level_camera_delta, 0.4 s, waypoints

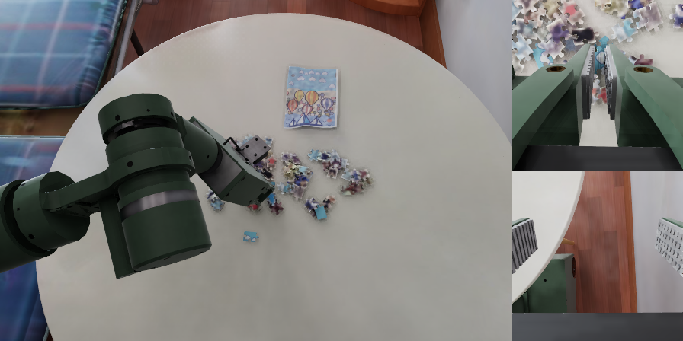R 387 473 -4, 3 95 32, 99 2 -14, 85. L -26 572 242, 23 94 24, 66 4 -75, 8. Camera 604, -5 91 42, 100 6 0

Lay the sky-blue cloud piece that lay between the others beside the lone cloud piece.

L526501457498553500497
